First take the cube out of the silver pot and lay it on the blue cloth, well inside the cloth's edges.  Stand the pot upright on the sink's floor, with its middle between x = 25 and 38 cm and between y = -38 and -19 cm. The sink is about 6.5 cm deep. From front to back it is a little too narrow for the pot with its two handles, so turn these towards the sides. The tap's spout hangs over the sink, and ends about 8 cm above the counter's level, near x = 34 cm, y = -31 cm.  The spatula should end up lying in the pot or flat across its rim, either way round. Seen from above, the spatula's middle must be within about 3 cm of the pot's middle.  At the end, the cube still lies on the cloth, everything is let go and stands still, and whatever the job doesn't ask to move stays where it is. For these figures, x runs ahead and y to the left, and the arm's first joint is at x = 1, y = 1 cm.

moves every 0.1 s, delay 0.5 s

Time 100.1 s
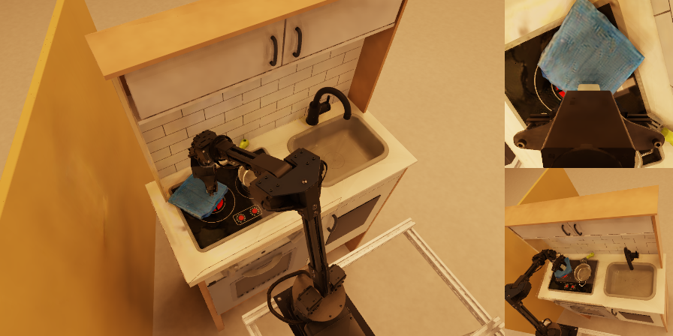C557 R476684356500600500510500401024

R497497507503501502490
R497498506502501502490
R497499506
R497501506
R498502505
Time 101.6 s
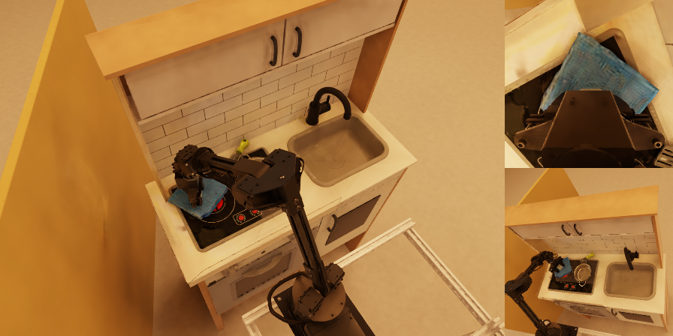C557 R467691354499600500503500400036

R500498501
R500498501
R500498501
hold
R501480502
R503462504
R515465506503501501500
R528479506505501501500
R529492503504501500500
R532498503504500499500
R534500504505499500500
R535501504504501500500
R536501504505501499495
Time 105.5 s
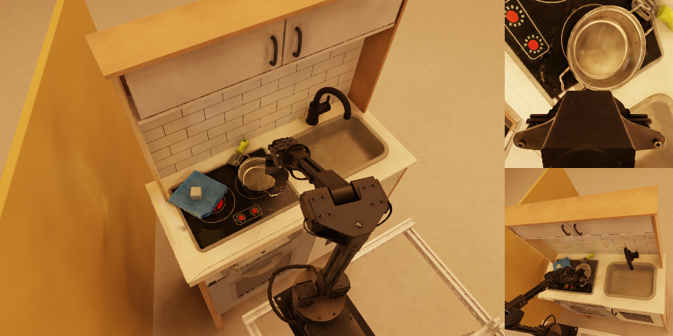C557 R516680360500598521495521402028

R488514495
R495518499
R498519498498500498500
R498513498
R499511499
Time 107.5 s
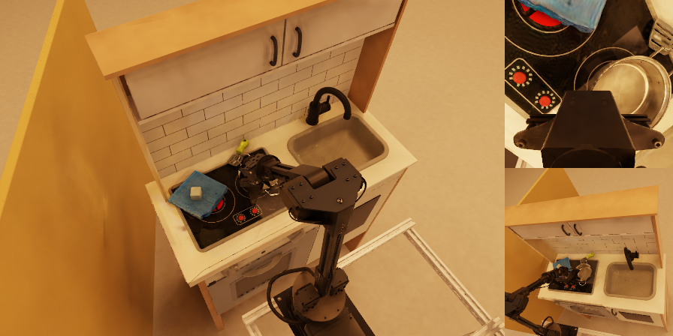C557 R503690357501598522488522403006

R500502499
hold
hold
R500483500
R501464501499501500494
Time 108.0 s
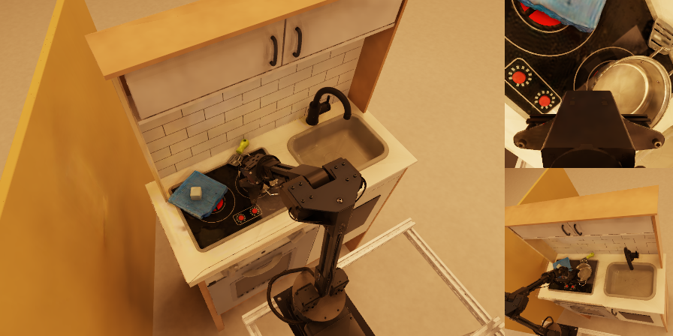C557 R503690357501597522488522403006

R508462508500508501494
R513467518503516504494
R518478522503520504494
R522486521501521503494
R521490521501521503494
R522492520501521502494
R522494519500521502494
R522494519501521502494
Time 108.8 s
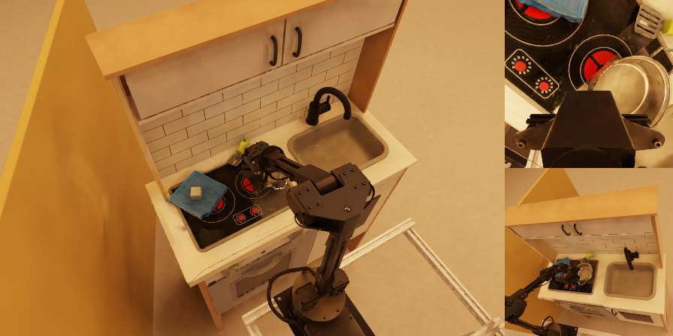C557 R507683359505598517478518404006

R522495519501521501494
R523495519501520501494
R523495519501520501494
R524495518501520500494
R523495518502520500494
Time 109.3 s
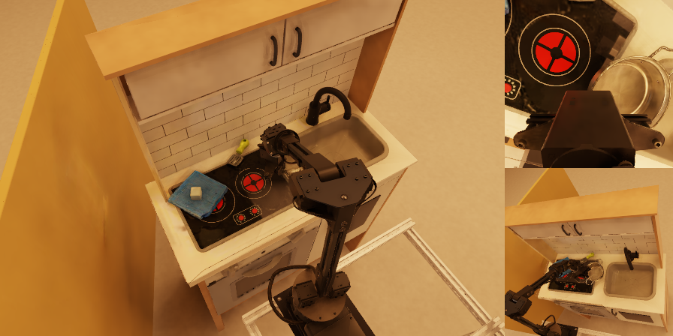C557 R518682369509599514444516419006

R524496518502520499494
R525496518502520499494
R525496519502519499494
R525496518502519498494
R525496518502519498494
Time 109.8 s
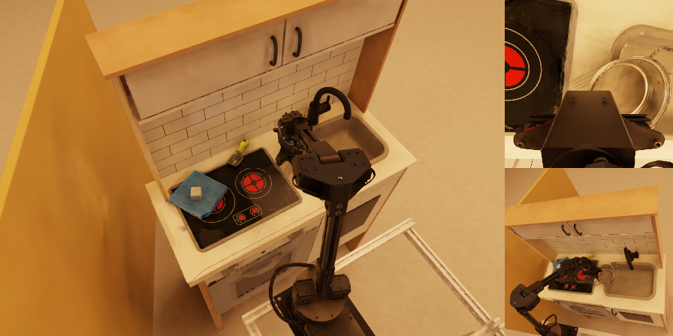C557 R527684376512599509422515440006

R525499518503519498494
R526502519503519498494
R523512516502515498494
R519520514502511498494
R512513509502506499494
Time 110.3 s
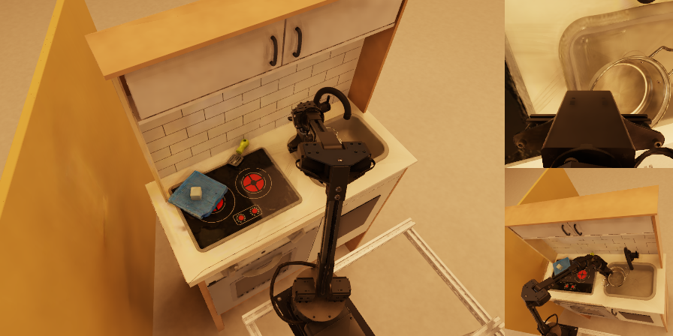C557 R537686384516599504406516469006

R508512508503502499494
R507511509504500499494
R506509511504500500494
R505504507
R505500507503501500494
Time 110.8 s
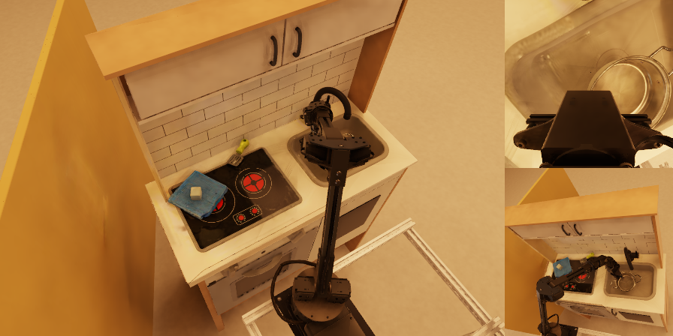C557 R546696389519598498402519493006

R504498509504501499494
R504499509504500499494
R504499508504500500494
R503498508504500500494
R503500506
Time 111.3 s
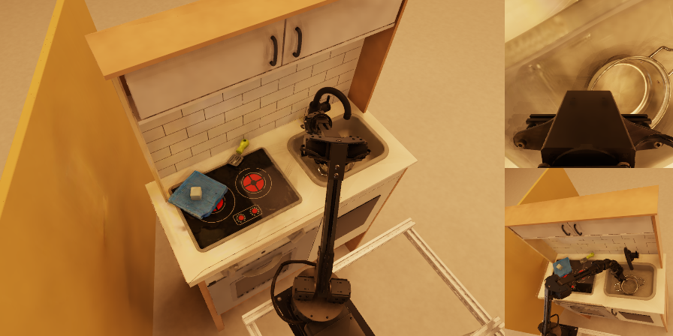C557 R548705390519598497402519494006

R503502505
R503503504
R503502502501501500518
R502500502501501500518
R502498502501501501514
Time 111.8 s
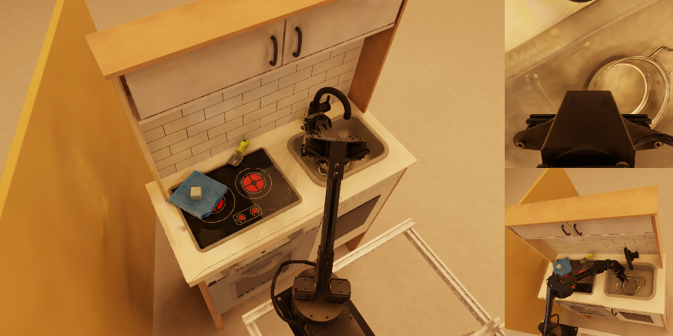C557 R548707393520598500402520495006

R502493504
R502492504
R502492505
R502493504
R502495502
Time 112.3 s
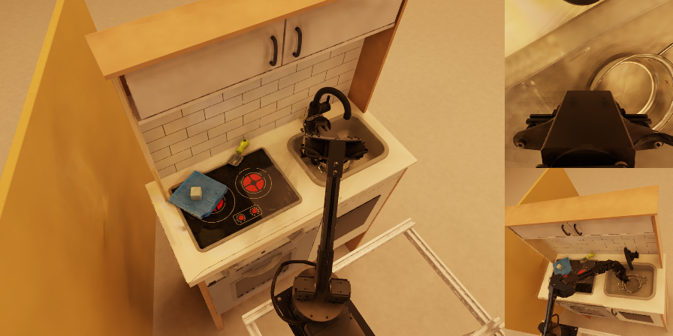C557 R549710393520598500402520494022

R502497501
R501497501
R498497502
R498498502
hold
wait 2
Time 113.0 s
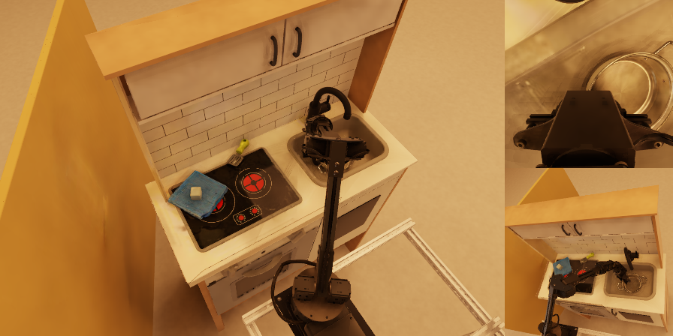C557 R550710393520598500402520495022

R496480499
R492459499
R491447499
R490448499
R477458496503500501500
R464466495506501502500
R457480493506501503507
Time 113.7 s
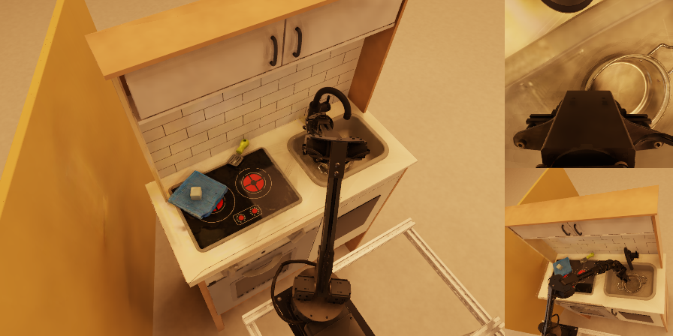C557 R550705394520598502402520497022

R457494490505501503507
R459500489505501503505
R473500493504500502500
R473499494504500502505
R468500493506502503500
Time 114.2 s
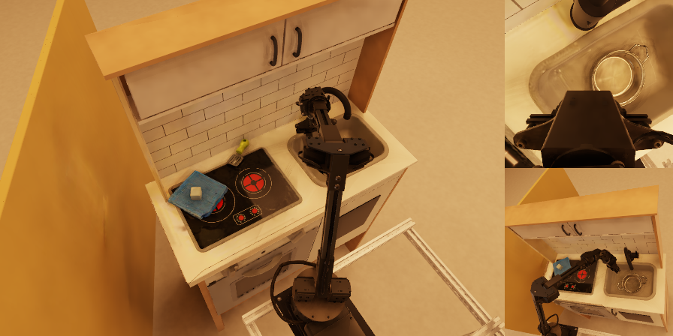C557 R538683393517598509402518500025

R462500491506502503500
R471500493503499501500
R472499494504499501500
R468499493506501502500
R467500491506501502500
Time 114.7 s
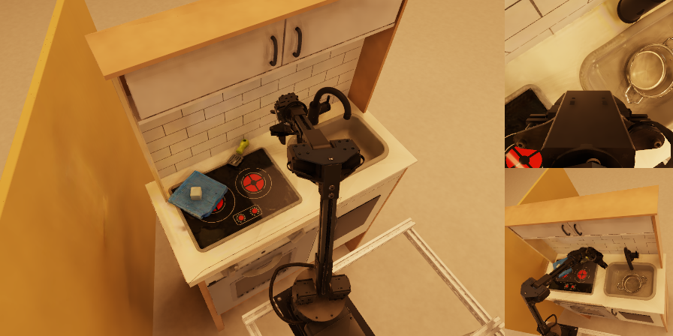C557 R525682390514598517401513506032

R473500493504498501500
R479501494503498500508
R482500496504500501508
R484501495503500500505
R484500495503499500500
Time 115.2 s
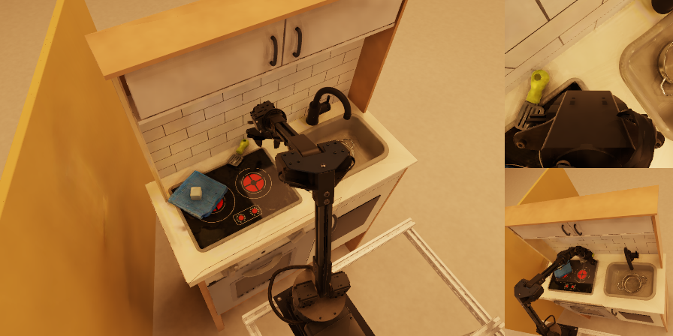C557 R509682388509596525401506512033

R487501496
R491501497501499499500
R492501498502499499500
R492501498
R491501497501499500500
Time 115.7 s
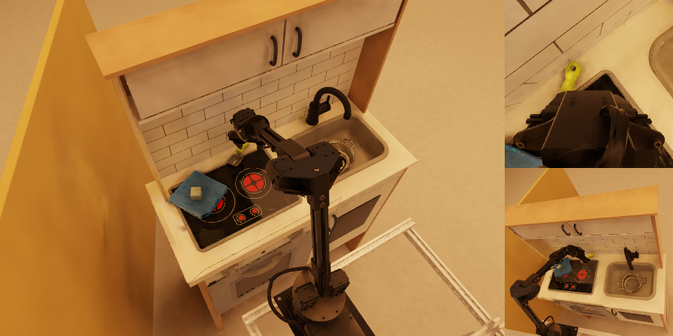C557 R498681385505595532401501513041

R492501497501499500500
R495501499
R498502499
hold
hold
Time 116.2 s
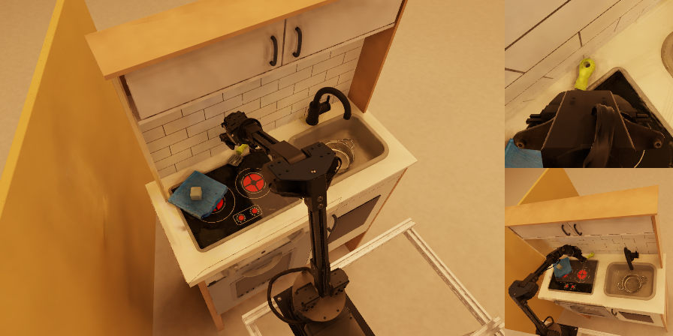C557 R494681384504594534401500514041

R501502499
hold
hold
hold
hold
hold
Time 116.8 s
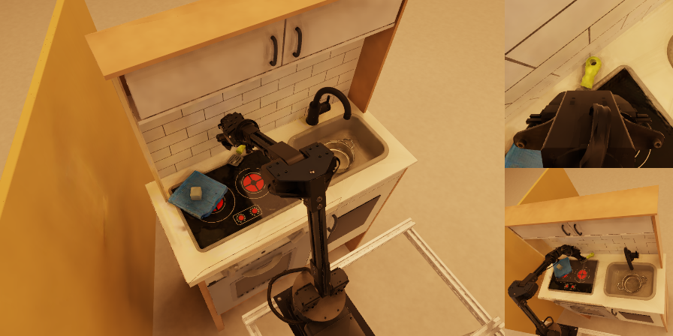C557 R493681384504594535401499514041

hold
R502511503502501499500
R503521507504500499500
R504524508503500499500
R505525507
R504517506
R503512505
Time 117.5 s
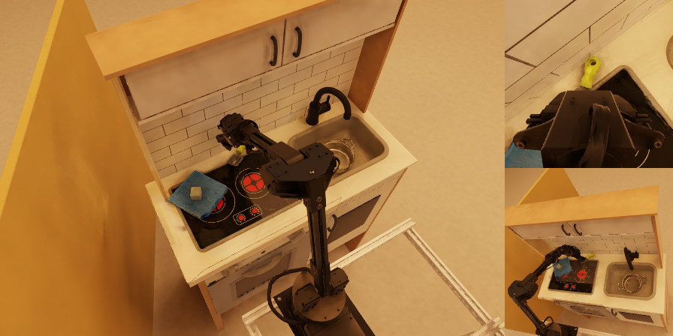C557 R493681385504593536401499513041

R507505502499499500500
R509501497498498500500
R510498497498497500500
R510500496498498501500
R509497497498498501500
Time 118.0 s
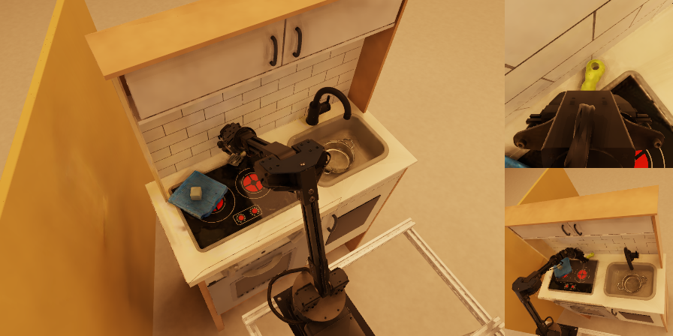C557 R493690387505592540401500512041

R507498498
R507498498498500501500
R508498496498498501500
R508498496498498501500
R506498499
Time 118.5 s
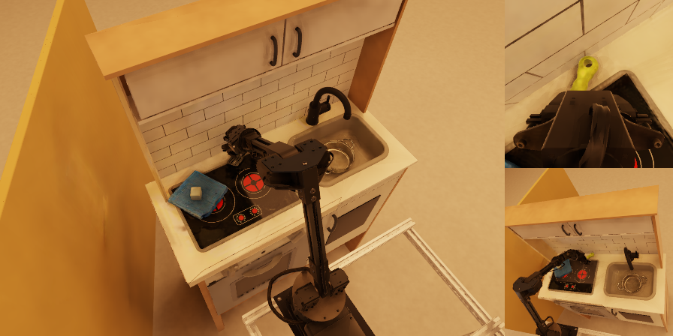C557 R495691386504593538400502506041

R504498501
R503498501
R502498501
R502498501
R502499501
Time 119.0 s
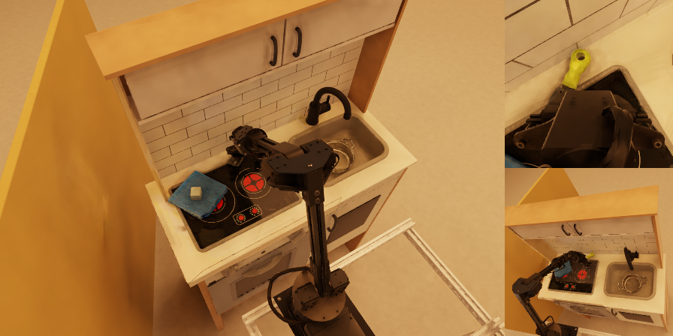C557 R498691384502594535400502501041

R501498501
hold
hold
hold
hold
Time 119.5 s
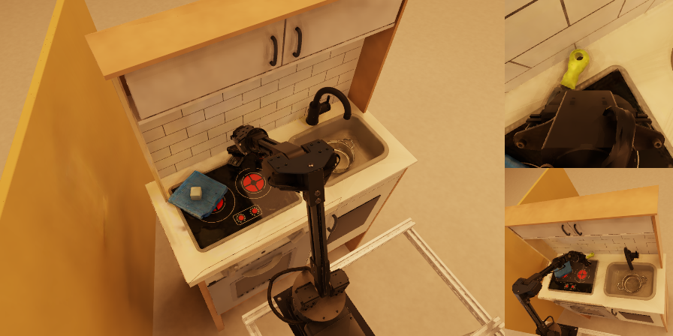C557 R498691384502594535400501502041

R496498501500502500500
R491497503
R487496507500505500500
R486497511500506500500
R487503508500504499500
R491510504
R498512504
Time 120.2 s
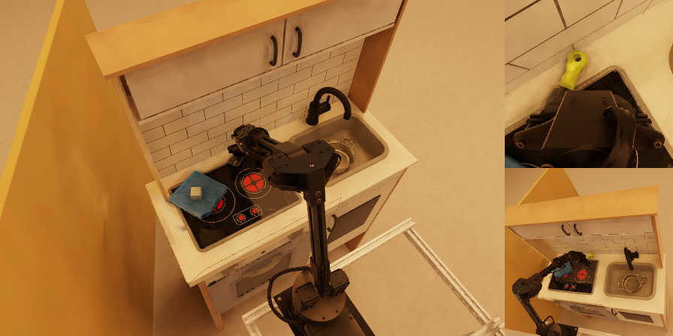C557 R499690384502594535400501503041

R502512506
R504507503498499499500
R504502499498498499500
R507501498497497499500
R507501497496497500500
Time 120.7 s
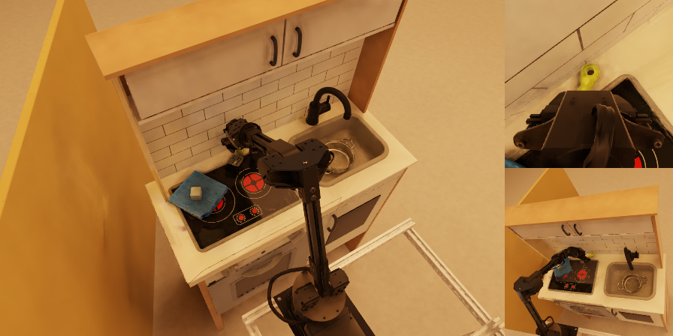C557 R494690388503593536401498512041

R508501497496498500500
R508500497495497500500
R509498497494496500500
R509498499495497499500
R506499500
